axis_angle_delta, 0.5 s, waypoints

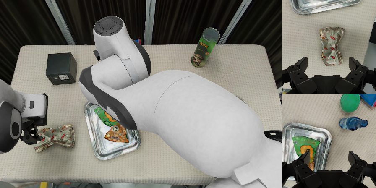R 536 87 164, 1 -2 -100, 56 -83 2, 81. L 360 354 165, 0 -1 -100, -98 -19 0, 85. Camera 195 -2 891, 39 2 -92, 6 -100 1

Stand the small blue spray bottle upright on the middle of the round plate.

right position: 8.2 -0.7 -0.1; rotation: 0.10 0.08 0.99 9.4; gripper: 8.1
left position: 0.0 0.0 0.0; gripper: 8.5
